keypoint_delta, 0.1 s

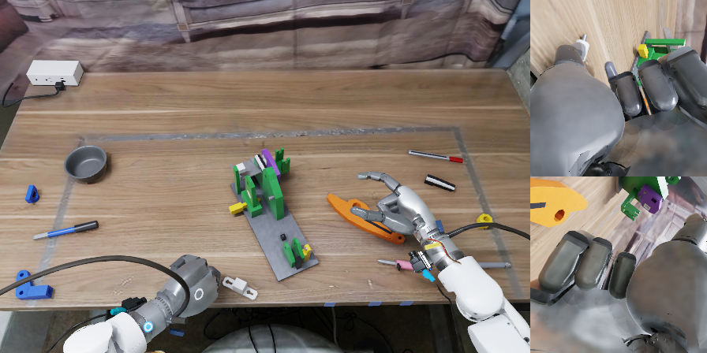R 195 739 455, -95 20 24, -28 -20 -94, 85, tips -55 -113 235, -55 -217 235, -14 -141 137, 7 -140 130, 21 -146 122. L -151 829 324, -32 64 70, 81 -20 56, 34, tips -61 149 220, -61 191 220, -25 149 131, -6 151 126, 10 156 118. Camera 877, 0 82 57, 100 0 0

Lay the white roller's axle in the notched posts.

R500500500502501504499499496t500500500i500500500 L500503502503496503496499497t500501500i500499500
